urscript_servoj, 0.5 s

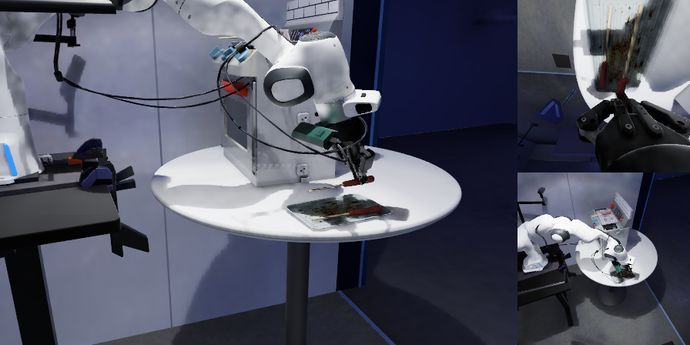R joints -29 60 0 -72 21 152 -43, 732 -382 78, 39 -1 -92, 4 100 0, 12. Camera 134 -1094 367, 41 86 -29, 90 -43 0
servoj([-0.5035, 1.0517, 0.0042, -1.2599, 0.3672, 2.6518, -0.7474])
rq_move(221)

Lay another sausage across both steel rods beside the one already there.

servoj([-0.4938, 1.0075, -0.0145, -1.3198, 0.3636, 2.6410, -0.7322])
rq_move(220)
